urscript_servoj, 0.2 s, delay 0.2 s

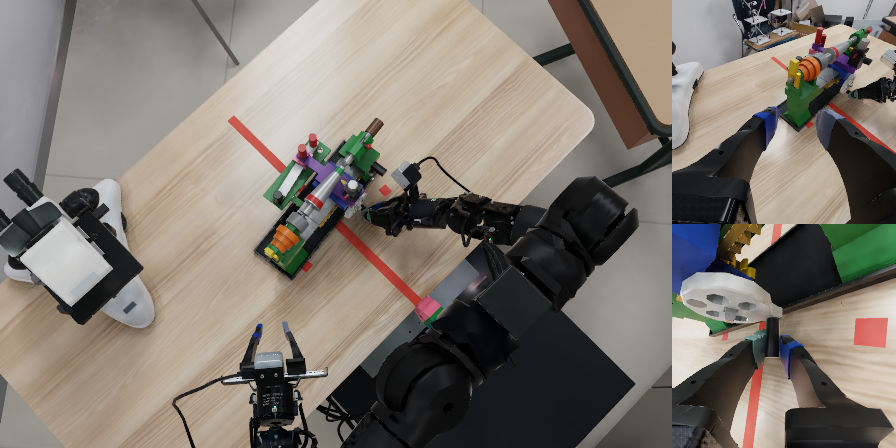R joints -3 14 -23 59 50 18 4, 275 -46 30, 69 53 -50, 11 -75 -65, 10. L joints 39 -83 20 92 -46 -11 -53, 219 237 218, 75 -61 -25, -64 -77 0, 33. Camera 67 239 1402, 17 -16 -97, -69 -72 0
servoj([-0.0480, 0.2395, -0.4020, 1.0315, 0.8775, 0.3207, 0.0661]) # right
rq_move(228) # right
servoj([0.6784, -1.4527, 0.3460, 1.6102, -0.8104, -0.1919, -0.9252]) # left
rq_move(170) # left

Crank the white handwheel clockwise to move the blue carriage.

servoj([-0.0404, 0.2102, -0.4194, 1.0058, 0.8548, 0.3132, 0.0893]) # right
rq_move(246) # right
